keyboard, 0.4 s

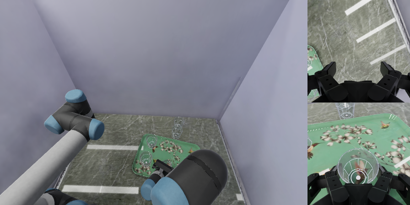R 96 929 343, 39 67 63, 85 -1 -52, 65. L -341 704 451, 0 100 0, -86 0 52, 85. Camera 980, 1 71 71, 100 -1 0

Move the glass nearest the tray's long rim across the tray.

R> a5 r9 s8 z19
